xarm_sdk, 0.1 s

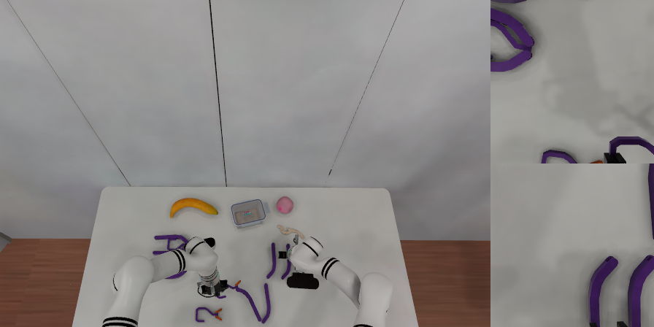R 423 -195 53, 23 4 -97, 4 100 5, 26. L 296 59 68, -15 -9 -98, 21 -98 6, 5. Camera 67 -22 1351, 50 -1 -87, -1 -100 1
right.set_servo_cartesian([423.4, -194.6, 53.2, 176.8, 13.3, 176.8])
right.set_gripper_position(345)
left.set_servo_cartesian([296.3, 59.1, 68.3, 176.7, 9.8, 11.7])
left.set_gripper_position(71)

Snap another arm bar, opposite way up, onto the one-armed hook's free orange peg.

right.set_servo_cartesian([428.7, -202.1, 50.4, 180.0, 13.9, 179.5])
right.set_gripper_position(351)
left.set_servo_cartesian([291.1, 55.4, 63.4, 180.1, 10.1, 15.4])
left.set_gripper_position(0)
